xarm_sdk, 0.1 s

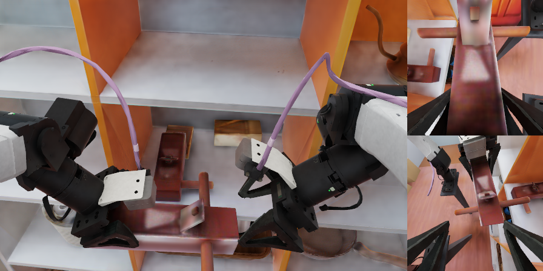R 188 -86 216, -5 76 -65, 100 0 -9, 89. L 205 97 152, 13 -56 -82, -99 -11 -8, 64. Camera -132 -48 617, 78 7 -62, 8 -100 0
right.set_servo_cartesian([188.4, -85.5, 215.7, -172.2, -48.8, 83.9])
right.set_gripper_position(840)
left.set_servo_cartesian([205.1, 97.0, 151.8, -174.1, -34.9, -87.3])
left.set_gripper_position(605)

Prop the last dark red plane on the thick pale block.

right.set_servo_cartesian([188.4, -85.6, 215.6, -172.2, -48.8, 83.9])
right.set_gripper_position(842)
left.set_servo_cartesian([179.7, 73.7, 144.8, -186.2, -40.7, -84.2])
left.set_gripper_position(216)
